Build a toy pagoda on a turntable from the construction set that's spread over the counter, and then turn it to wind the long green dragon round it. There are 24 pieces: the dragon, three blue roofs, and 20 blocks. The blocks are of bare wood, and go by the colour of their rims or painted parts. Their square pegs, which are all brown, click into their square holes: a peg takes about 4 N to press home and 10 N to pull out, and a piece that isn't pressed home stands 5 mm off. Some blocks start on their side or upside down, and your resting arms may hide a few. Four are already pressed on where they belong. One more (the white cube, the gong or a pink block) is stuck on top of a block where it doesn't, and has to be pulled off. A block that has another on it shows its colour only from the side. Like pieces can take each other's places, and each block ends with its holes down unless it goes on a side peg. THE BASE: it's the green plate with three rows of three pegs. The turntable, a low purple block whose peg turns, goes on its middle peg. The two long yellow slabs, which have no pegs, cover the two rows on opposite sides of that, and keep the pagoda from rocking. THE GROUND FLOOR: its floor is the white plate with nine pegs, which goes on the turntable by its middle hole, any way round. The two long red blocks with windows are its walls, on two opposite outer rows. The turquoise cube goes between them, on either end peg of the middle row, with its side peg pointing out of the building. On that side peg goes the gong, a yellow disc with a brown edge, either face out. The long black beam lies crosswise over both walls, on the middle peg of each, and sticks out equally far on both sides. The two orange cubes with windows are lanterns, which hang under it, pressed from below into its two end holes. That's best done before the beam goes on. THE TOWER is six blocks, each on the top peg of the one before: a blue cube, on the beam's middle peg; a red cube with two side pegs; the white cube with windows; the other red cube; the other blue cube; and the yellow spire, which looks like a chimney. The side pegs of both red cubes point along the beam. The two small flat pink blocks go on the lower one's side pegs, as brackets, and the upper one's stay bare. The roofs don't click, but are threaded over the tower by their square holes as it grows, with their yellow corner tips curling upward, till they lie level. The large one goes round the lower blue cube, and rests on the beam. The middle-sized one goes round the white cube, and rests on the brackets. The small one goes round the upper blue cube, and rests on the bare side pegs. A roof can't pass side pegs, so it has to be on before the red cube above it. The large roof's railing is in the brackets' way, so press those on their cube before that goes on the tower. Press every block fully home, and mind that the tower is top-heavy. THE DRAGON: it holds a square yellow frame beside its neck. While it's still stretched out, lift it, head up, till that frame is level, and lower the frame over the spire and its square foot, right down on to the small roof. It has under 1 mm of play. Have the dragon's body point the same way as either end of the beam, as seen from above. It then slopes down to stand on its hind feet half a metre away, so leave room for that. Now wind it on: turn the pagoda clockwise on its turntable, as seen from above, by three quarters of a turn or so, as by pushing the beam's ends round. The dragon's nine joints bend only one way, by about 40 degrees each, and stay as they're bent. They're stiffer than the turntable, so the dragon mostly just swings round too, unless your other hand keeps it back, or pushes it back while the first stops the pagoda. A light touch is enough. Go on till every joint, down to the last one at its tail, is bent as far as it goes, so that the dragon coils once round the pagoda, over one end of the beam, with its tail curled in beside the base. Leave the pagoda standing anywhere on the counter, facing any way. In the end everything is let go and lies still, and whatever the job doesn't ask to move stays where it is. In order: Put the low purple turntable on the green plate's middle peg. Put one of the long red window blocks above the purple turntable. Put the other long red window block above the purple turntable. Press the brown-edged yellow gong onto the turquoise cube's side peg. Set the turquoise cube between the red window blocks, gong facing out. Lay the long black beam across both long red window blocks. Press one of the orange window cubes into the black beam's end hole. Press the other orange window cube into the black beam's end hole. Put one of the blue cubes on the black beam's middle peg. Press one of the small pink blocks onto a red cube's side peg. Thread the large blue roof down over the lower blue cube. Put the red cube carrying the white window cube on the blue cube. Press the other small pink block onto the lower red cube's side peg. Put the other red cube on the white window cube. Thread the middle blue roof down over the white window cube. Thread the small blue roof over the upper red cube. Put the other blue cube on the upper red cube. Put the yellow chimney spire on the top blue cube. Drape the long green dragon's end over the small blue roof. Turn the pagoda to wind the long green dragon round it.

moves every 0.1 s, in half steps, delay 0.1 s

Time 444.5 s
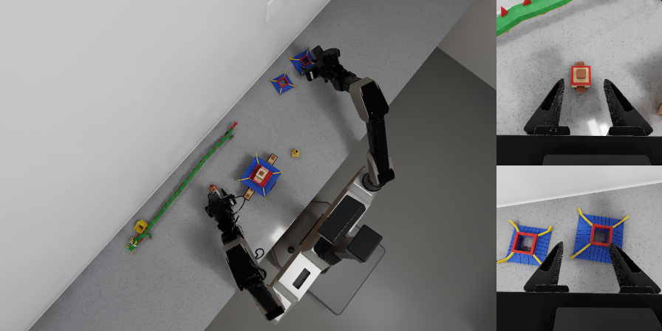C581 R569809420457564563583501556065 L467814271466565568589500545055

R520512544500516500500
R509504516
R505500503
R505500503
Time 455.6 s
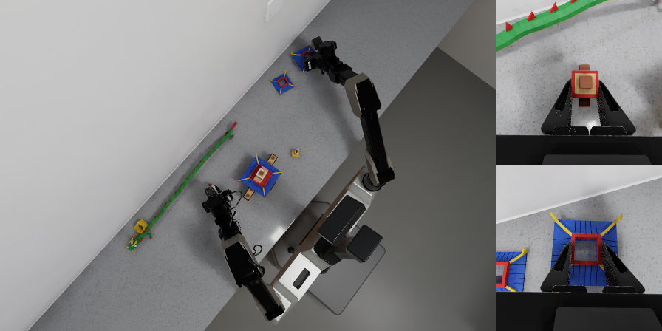C581 R570811430462564567587501549041 L463813275464564568588500547031

L504502499
L504500502
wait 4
R486488481499500499490
R471476459497498500490
R449452430497494500490
R436440410497492500490
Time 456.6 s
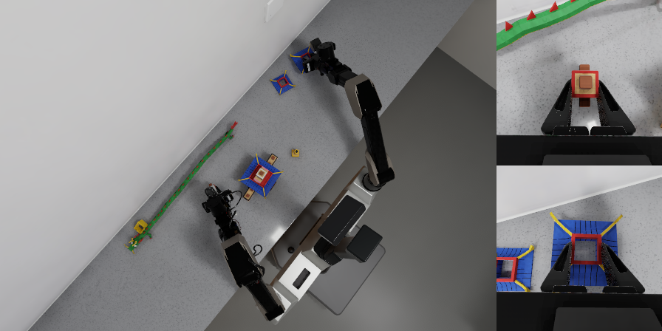C581 R566808423461566565586501551041 L463813275464565567588500547031

R431432395497490500490
R434434390496490501490
R439436386496490501490
R443438385496492498490
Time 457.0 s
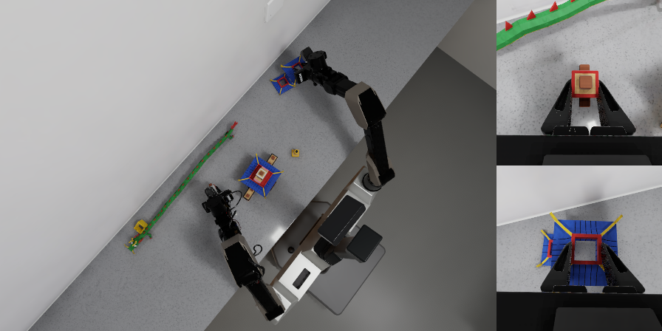C581 R555797405458567561583502555041 L463813275464565567588500547031

R445440381499490499490
R445438378499490499490
R449442377497490500490
R448444378499488501490
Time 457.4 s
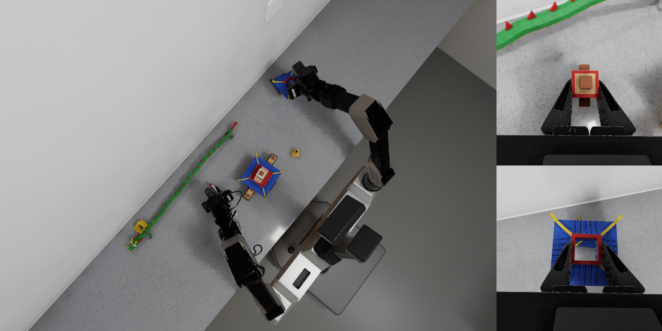C581 R543784380456569557580502560041 L463813275464565567588500547031

R451448375500488500490
R452450374499490499490
R452452371500488500490
R451452372501486501490
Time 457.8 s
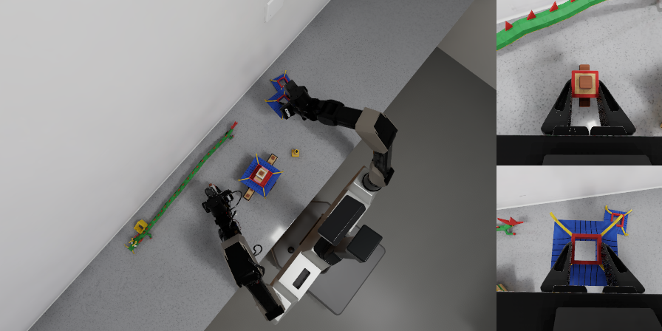C581 R534777356454571553576501565041 L463813275464565567588500547031

R451454370500486503490
R451458370500486503490
R451464367501486501490
R453468365503486503490
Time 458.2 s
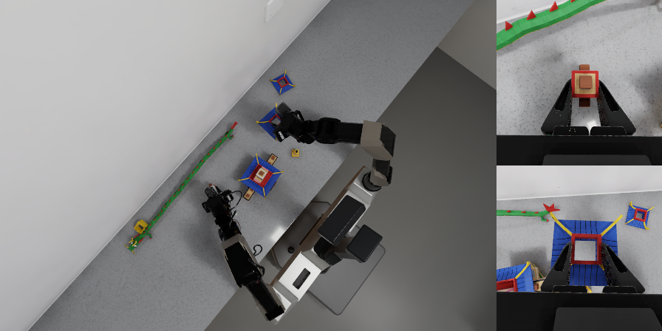C581 R526768331449570550571501570041 L463813275464565567588500547031

R452480368503484503490
R456486373503482503490
R463490386503484503490
R468494398504486504490
